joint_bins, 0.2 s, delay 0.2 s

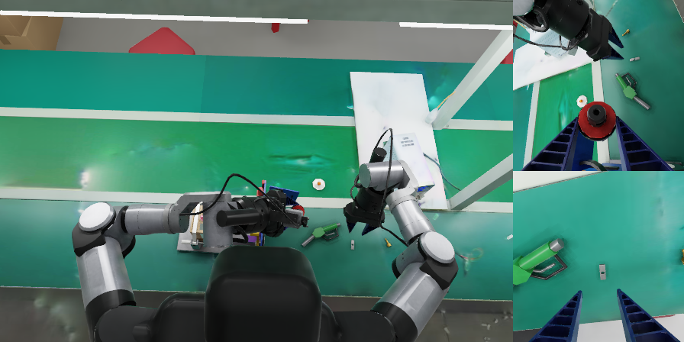R joints -55 -53 49 -59 -80 92 -68, 345 -349 68, -25 5 -97, -15 -99 -1, 40. L joints -65 42 -56 -123 51 56 100, 340 -124 270, 26 -73 -63, -90 6 -44, 41. Camera 30 -11 1227, 41 0 -91, 3 -100 1

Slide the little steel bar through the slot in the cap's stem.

128 129 129 129 129 127 125 97 128 128 128 128 128 128 128 0
